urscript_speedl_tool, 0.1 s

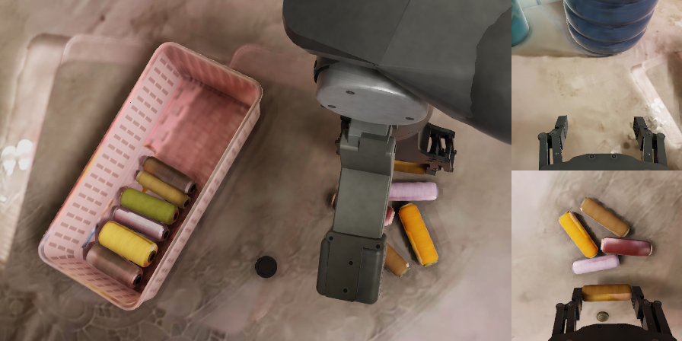R -7 644 160, 0 100 0, -98 0 20, 54. L -587 452 197, 45 60 67, 84 -1 -55, 72. Camera 692, -19 95 23, 98 20 0

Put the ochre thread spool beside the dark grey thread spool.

speedl(in_tool([0.043, 0.242, -0.086, 0.06, 0.04, 0.37]), a=5) # right
rq_move(83) # right
speedl(in_tool([0.000, 0.000, 0.000, 0.00, 0.00, 0.00]), a=5) # left
rq_move(0) # left
